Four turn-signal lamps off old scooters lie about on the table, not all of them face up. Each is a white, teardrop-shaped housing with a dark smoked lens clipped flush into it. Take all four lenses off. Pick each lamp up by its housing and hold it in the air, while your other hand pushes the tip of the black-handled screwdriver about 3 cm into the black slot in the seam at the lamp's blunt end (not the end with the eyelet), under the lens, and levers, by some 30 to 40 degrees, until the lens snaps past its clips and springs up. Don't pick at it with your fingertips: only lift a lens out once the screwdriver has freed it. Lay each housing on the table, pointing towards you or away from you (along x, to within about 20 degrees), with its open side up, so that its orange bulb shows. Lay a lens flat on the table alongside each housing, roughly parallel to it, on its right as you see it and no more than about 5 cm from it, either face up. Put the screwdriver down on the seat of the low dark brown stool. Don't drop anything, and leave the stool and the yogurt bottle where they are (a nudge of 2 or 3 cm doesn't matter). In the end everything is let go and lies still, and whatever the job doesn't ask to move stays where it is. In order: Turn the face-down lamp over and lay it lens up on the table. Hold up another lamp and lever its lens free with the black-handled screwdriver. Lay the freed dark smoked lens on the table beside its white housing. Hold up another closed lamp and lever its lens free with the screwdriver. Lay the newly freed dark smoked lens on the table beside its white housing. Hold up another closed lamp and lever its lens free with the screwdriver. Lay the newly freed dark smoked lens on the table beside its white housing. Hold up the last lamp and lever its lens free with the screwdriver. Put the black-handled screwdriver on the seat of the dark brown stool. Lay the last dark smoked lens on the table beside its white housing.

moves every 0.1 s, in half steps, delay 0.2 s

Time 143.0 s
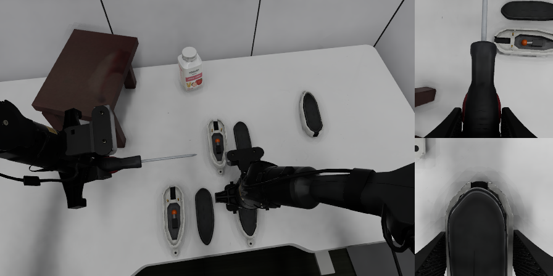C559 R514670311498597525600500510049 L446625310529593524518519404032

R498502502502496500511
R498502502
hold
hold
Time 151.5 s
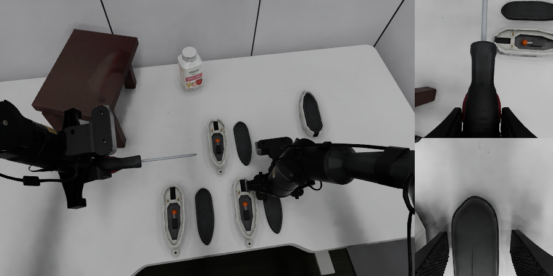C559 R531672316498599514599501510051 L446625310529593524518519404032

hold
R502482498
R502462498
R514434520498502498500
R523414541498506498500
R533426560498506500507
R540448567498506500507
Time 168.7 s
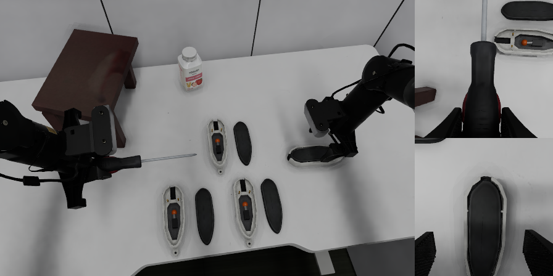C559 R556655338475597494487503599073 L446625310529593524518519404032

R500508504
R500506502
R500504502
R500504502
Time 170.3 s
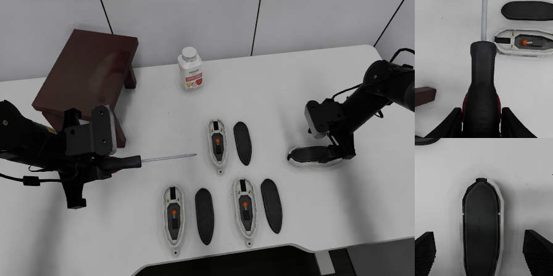C559 R556658338473596496489502599073 L446625310529593524518519404032

R492540503
R492528501
R490522499
R490518499
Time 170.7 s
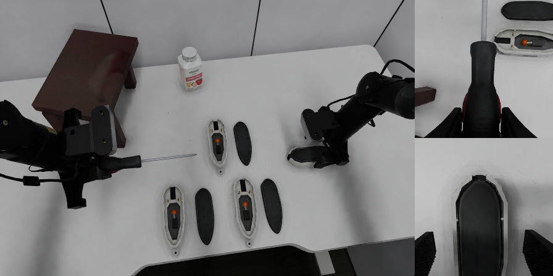C559 R556666339473596496490501600073 L446625310529593524518519404032

R490518499
R492518499
R492516499
R492514499
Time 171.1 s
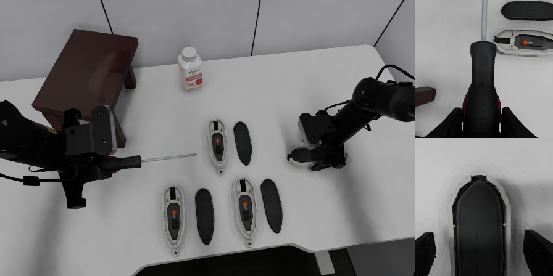C559 R555669339473596497490501600073 L446625310529593524518519404032

R490514499
R492510499
R492504499
R494500499500496500462
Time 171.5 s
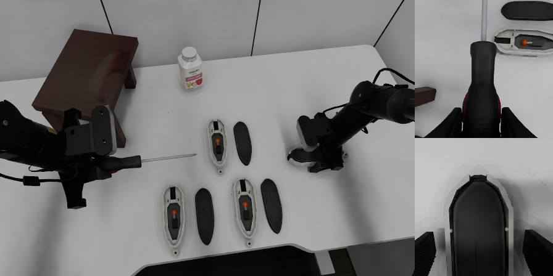C559 R555671339473596497490501600073 L446625310529593524518519404032

R494500499500496500462
R494500499500496500477
R492500499500496500487
R494500499500496500487
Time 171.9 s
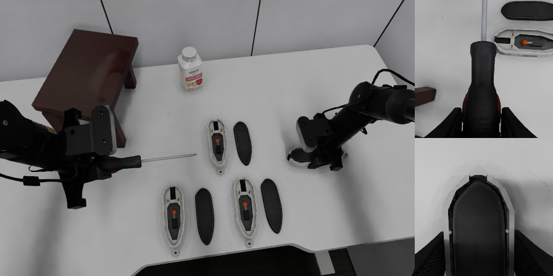C559 R555671339473596497490501599049 L446625310529593524518519404032

R494500499500498500487
R494500499
R494500499
R494500499
R494500499
R494500499
R494500499
R494500499
R496500500
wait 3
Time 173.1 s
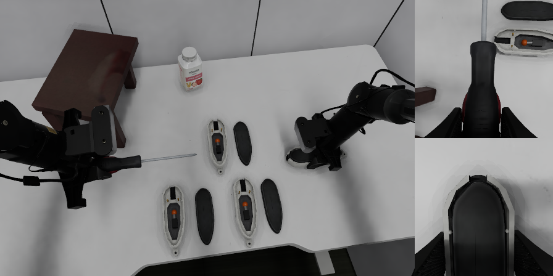C559 R554671339473596496489501599049 L446625310529593524518519404032

R498476498
R495452495
R481430488 L514500502500502500490
R474410485502502502490 L528498501500504502490
R470404482501504504490 L538498503
R479426487 L527498507502502502490
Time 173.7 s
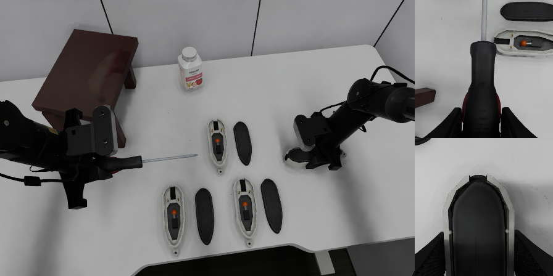C559 R551665337473596495488502599049 L448625309529593523517519403032

R474434483501504504490 L535500510502502502490
R463434475501504506490 L547500514504504502490
R451426470503506508490 L559500515506504501490
R461440473501506506490 L544498518506502501490
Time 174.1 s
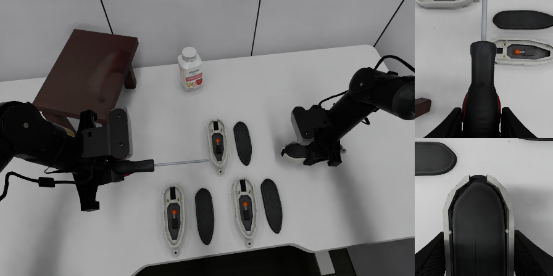C559 R545654333470595495489502599049 L455625309529593521513518403032

R459442471501506508490 L534504518
R454442464499506510490 L528512518
R447434459499506512490 L530518518
R460448467499506510490 L522514515
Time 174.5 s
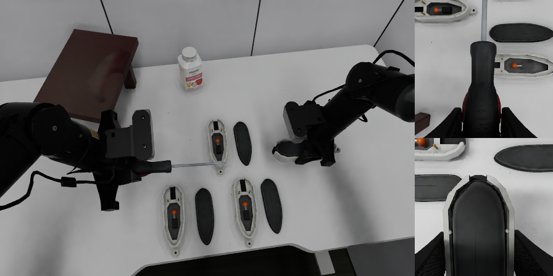C559 R538647330467594496491501600049 L461626309529593521512519402032

R462452469499504508490 L515514512
R463456471499504508490 L507514511
R463456471499504508490 L505516509
R469460476501504508490 L503516508
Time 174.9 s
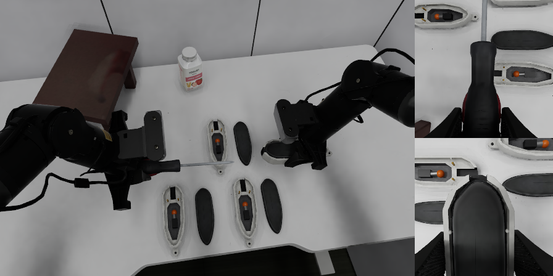C559 R530640324463593496492502600049 L464628310529593523512520403032

R474474481501504506490 L503512508
R478484483501502506490 L503508508
R482492486 L501506508
R483492490 L501506508
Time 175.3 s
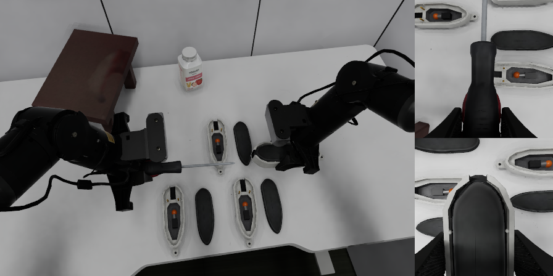C559 R526638321461592495492503600049 L464629310529593523512520403032

R485492494503504504490 L501506508
R490490499504506502490 L501506508
R492492499504506502490 L501506508
R492494499504504502490 L501506508
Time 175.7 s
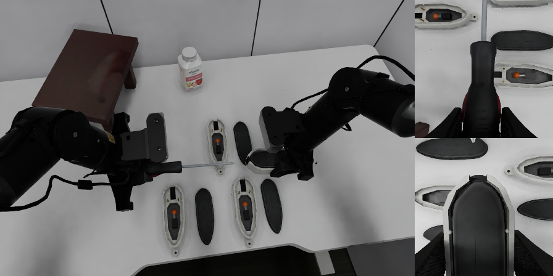C559 R524639318460592493492504600049 L464629310529593523512520403032

R492494499506504503490 L501504506
R496492501506504503490 L499504506
R498488504504504502490 L500504504
R500486504504504502490 L499504506
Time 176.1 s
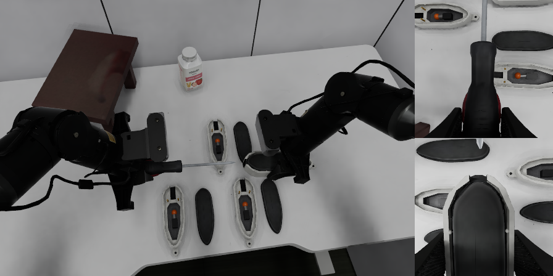C559 R522640318461592494492504600049 L464629310529593523512520403032

R500486504504504502490 L499504506
R500486504504502502490 L499504506
R499486506504502502490 L500504504
R499484506504502502490 L499502506
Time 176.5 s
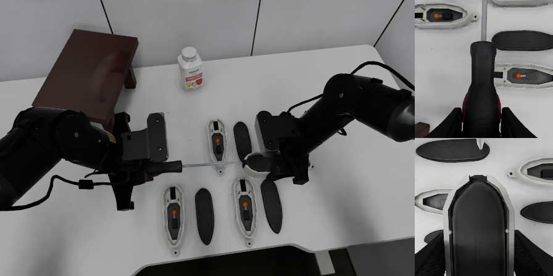C559 R522640317461592494492504600049 L464629310529593523512520403032

R499484506504504502490 L500502504
R499486506504504502490 L500502504
R499486506505502505490 L500502504
R499486506506502503490 L500502504
R501486506 L500502504
R501486506
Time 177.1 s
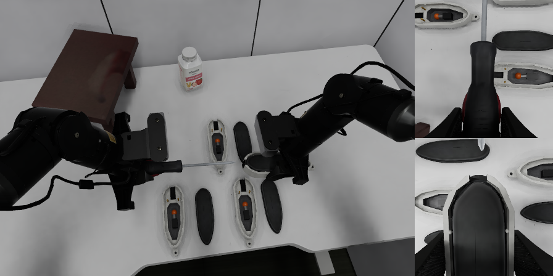C559 R522640317460592494493504600049 L464629311529593523512520403032

R501486504
R501486504
R501486504
R501486504
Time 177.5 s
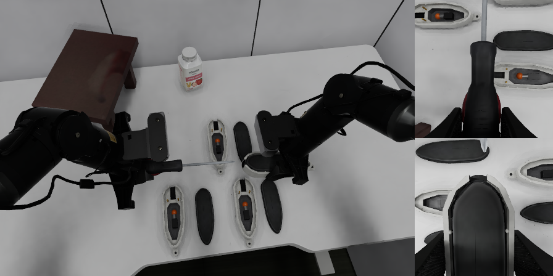C559 R522640318460592494493504600049 L464630311528593524513521403032

R501486506
R501488504
R501492504
R501494504
R501496504
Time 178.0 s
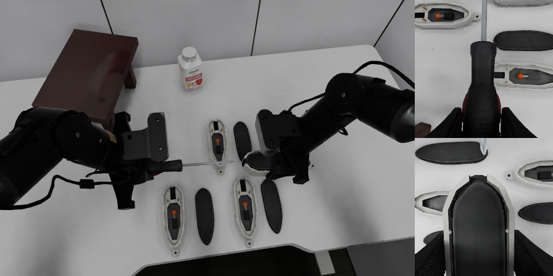C559 R522639318460591495493502600049 L464630311528593524513521403032

R501496504
R501494504
R501496504
R498496500 L504500499500502500490
R494494497502498502490 L509500495500504500490
R491496495 L511500493
R489496493500496500490 L513498494500506500490
R489496493 L513498494500506500490
R489494493500496500490 L513498494502506500490
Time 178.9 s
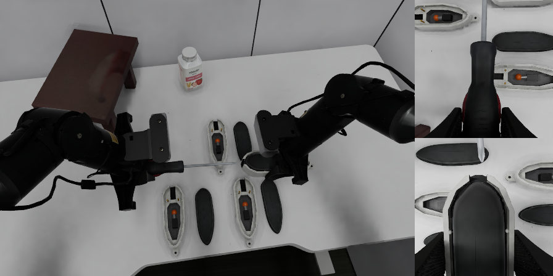C559 R521639317460591495491502600049 L465630310529593523511521403032

R489494493500496502490 L515498492502506500490
R489494493502496502490 L515498492500506500490
R492494497 L515498496
R494496497 L516498498
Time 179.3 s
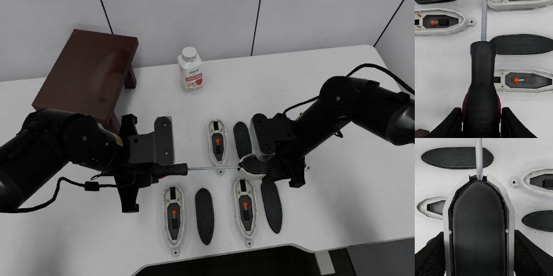C559 R519639315460591494489502599049 L467630309529593522508521403032

R498496500 L518498500
R498496500 L520496502
R500494502 L519494506
R498494502 L519494506
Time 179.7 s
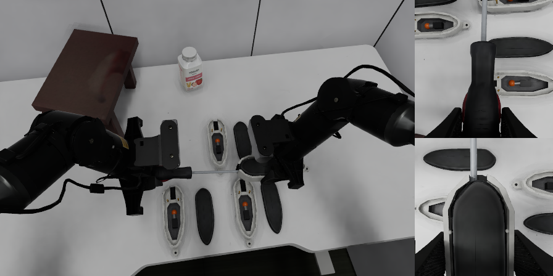C559 R519639315460591493488502599049 L469631309529593521508519402032

R498496502499500506490 L515498506505502493490
R498498502499500510490 L509502507505502489490
R498498502501500510490 L505504505503502488490
R500500504501500510490 L504508502504500486490
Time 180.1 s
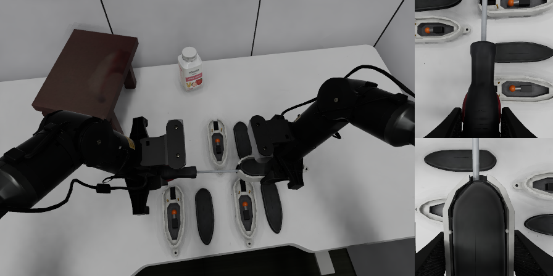C559 R518639314458591492488503599049 L472632309531593522508521402032

R501502506501500512490 L502508500504500486490
R501500506501500512490 L502506500504500486490
R500500504501500512490 L502504500504500486490
R498500504500502514490 L500506502504500486490
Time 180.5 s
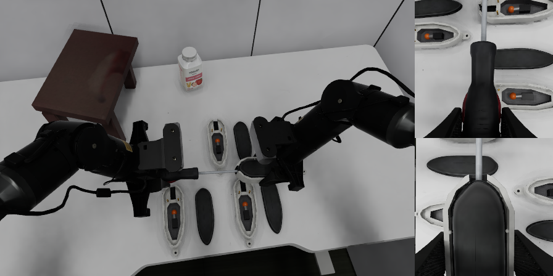C559 R518640314454588492487502599049 L472634309537590522509521403032

R497498506501502512490 L500504500503500488490
R497498506501502512490 L502506502504500486490
R497498506500502514490 L502506500504500484490
R497498506498502514490 L502506500502500486490
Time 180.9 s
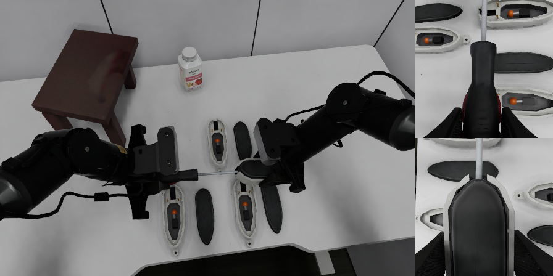C559 R518641314449586492487502599049 L472636309542588523510521403032

R497500506498502514490 L504506500502500486490
R497500506498500514490 L504508499502502486490
R498502504499500512490 L504510499501502488490
R498504504497500512490 L504512499501502488490
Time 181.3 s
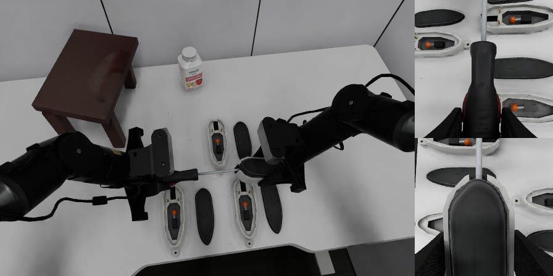C559 R517640315443582492487501599049 L472638309548584525512521403032

R498506502496502514490 L504514499502502486490
R498504502497502512490 L504512499501500488490
R500502502497502508490 L504508499501502492490
R500500504 L504502499
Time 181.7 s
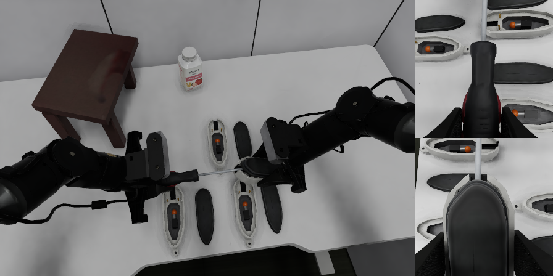C559 R517641314438578491487501599049 L472640309554581525513522403032

hold
L502500496
L502500496
L502500496
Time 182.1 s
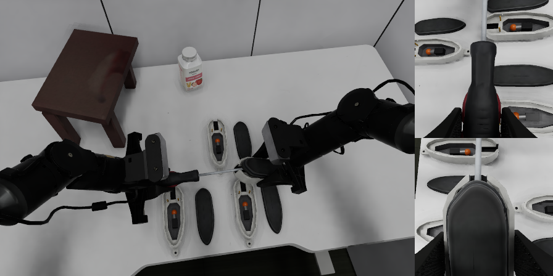C559 R517641314438578491487501599049 L472640310554580526513522403032

L502502496
L502500496
hold
hold
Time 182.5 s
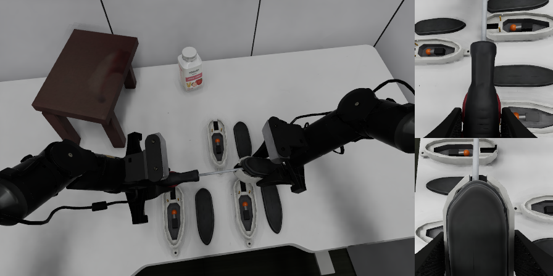C559 R517641315437577492489502599049 L472640310555580526513522403032

hold
R518498500 L484502496
R534496502 L468506496
R543500509497506494490 L458480499
R544504516492512487490 L457450503498500498490
R531502512493510489490 L472450501
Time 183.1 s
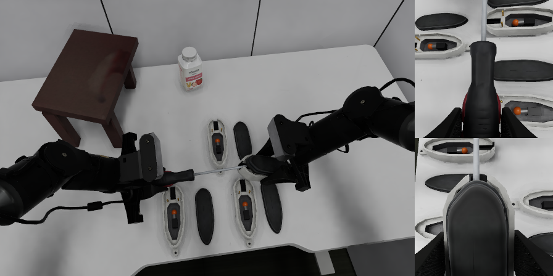C559 R521641316436577492490503599049 L468641310554580526514522404032

R522506521490518485490 L473444519494490499490
R517512528486526480490 L470442535486478500490
R511512524488524482490 L474452531488478501490
R513516528488528480490 L472462533486472502490
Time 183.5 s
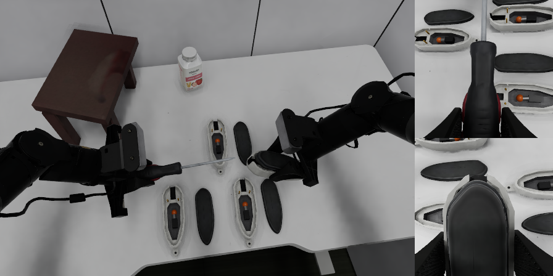C559 R525642319441581493500509600049 L463633313553580526519519404032

R510518533491530479490 L469472536481468504490
R513520542489538476490 L464472544479460503490
R512522546491542475490 L460474547479456503490
R514520548493542477490 L460478547481456504490
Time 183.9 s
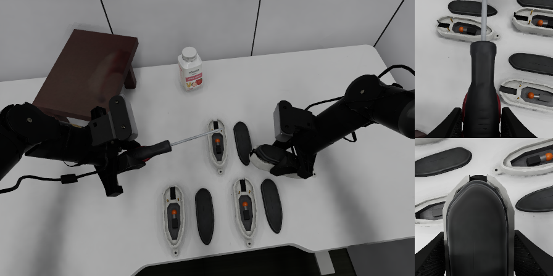C559 R527645324449586495517517597049 L458628319547584528536511407032

R514520548493544477490 L460478547481456504490
R514520548495544477490 L460480547483454504490
R512520550497546477490 L460480545485454504490
R512518550498546480490 L460480545488452502490
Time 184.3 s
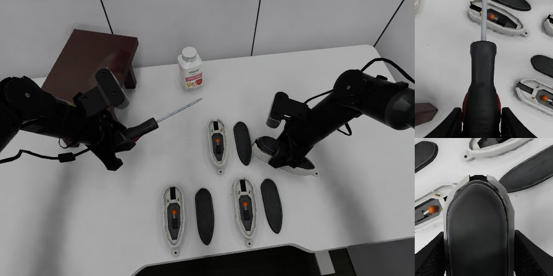C559 R529649330459591498542520589049 L452626327538588529557503418032

R512518550500546482490 L458480547490452503490
R512516552504546482490 L458478547490452503490
R512516552506546485490 L460478547492452503490
R511516554508546485490 L460478545494450503490
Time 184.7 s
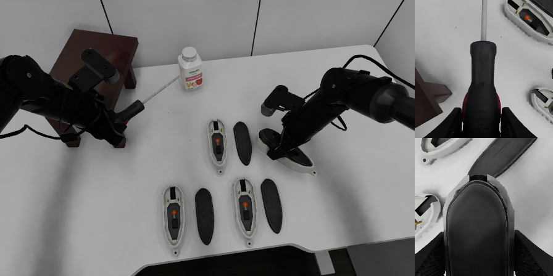C559 R532652336470595503565518574049 L446624335528590532577498436032

R511516554508548487490 L460480545496450503490
R511514556510548487490 L460478545498450502490
R509514556511548489490 L460478543500450502490
R509514556513546490490 L460478543502450502490
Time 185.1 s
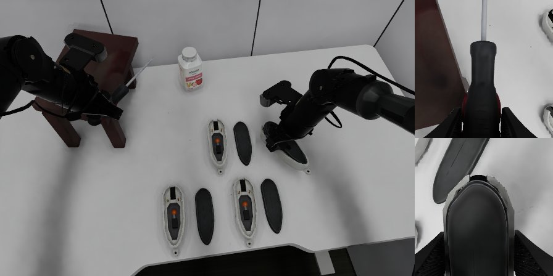C559 R534656342480598510583512554049 L440622342518592534591498459032

R509516558513546492490 L460480545502450502490
R509516558515546492490 L460482545504450500490
R507516557517544494490 L462482546506452501490
R505522555517538496490 L462484544508452501490
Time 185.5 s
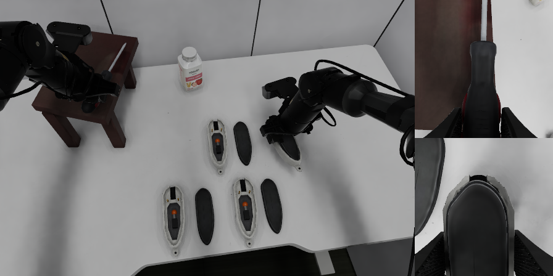C559 R537661349490598516595505530049 L434621349507593537599498486032

R505528555516532498490 L462486544508454501490
R502534547514518500490 L467500542508462501490
R499536538512508499490 L469512538508470501490
R497526528510500499490 L476524529508482501490
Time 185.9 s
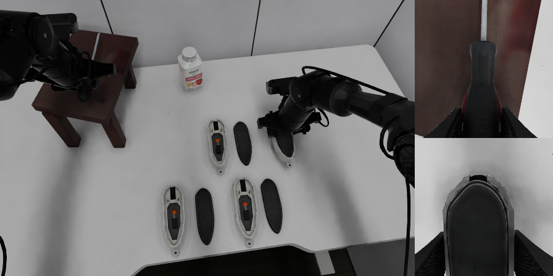C559 R539667354496598521600502510049 L428622355498592539599498511032

R495516524510498499490 L482528528508490501490
R496504520510498499490 L487520521508496503490
R496502516508498499490 L490516513506498503490
R497502512506498499515 L493506509506498503490
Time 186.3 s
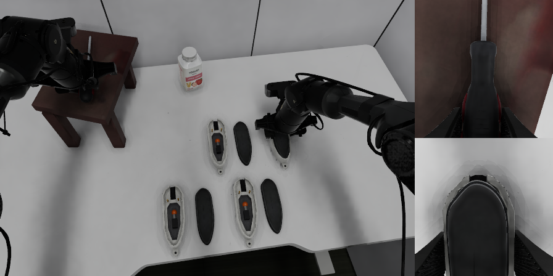C559 R538671356496597523600502510049 L427628359495592540598497518032

R499502510504498499515 L493504505
R497502510506498499511 L493504505
R497498510506498499500 L494504503
R497496512506498499500 L494504503
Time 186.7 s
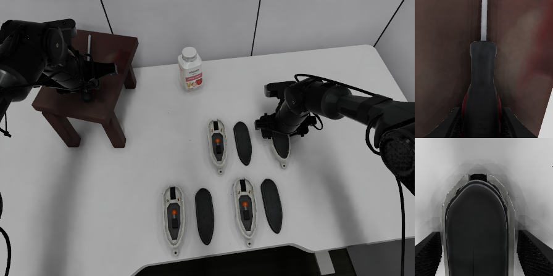C559 R538672356496597523600501509063 L426628359495591541598497518032

R499498510506498499500 L494504503
R498482516506496499500 L494506503502500502526
R498470520506496499500 L494504503502500502526
R498466520506496499500 L494502503502500502518
R500466518506496499500 L496496503
